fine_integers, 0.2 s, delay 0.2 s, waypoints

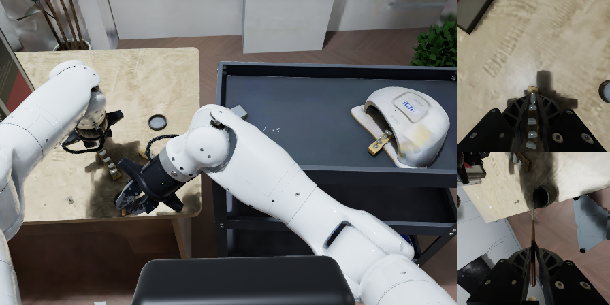R 365 211 130, -19 71 -68, -35 -70 -63, 4. L 589 323 43, 21 14 -97, 57 -82 0, 8. Camera 4 12 832, 58 -2 -82, -2 -100 1
36506,21121,13026,-23312,3277,4061,404,58948,32267,4299,-29032,-9110,-3784,759

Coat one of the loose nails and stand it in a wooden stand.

36584,21106,13108,-23309,3238,4047,0,58952,32467,2899,-29038,-9025,-3684,130
